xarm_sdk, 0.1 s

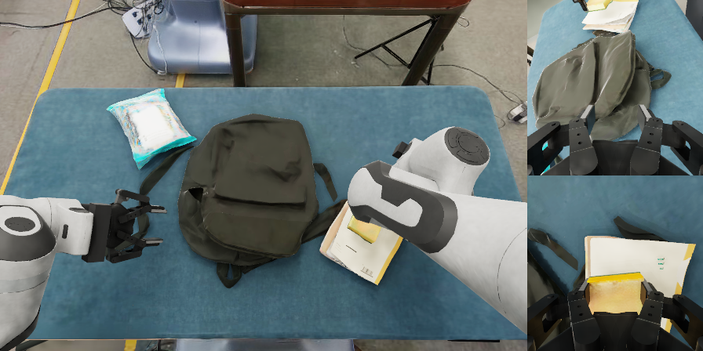R 463 -280 96, 5 10 -99, -51 -85 -11, 55. L 392 209 192, 17 -65 -74, -93 14 -34, 51. Camera 221 -17 851, 39 1 -92, -1 -100 -1
right.set_servo_cartesian([463.4, -279.7, 96.2, -173.6, 0.3, -30.8])
right.set_gripper_position(552)
left.set_servo_cartesian([392.4, 208.7, 192.1, -155.0, -35.5, -113.9])
left.set_gripper_position(513)

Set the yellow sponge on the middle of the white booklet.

right.set_servo_cartesian([444.8, -289.8, 90.7, -169.2, 0.1, -30.3])
right.set_gripper_position(250)
left.set_servo_cartesian([392.4, 208.7, 192.0, -155.0, -35.5, -113.9])
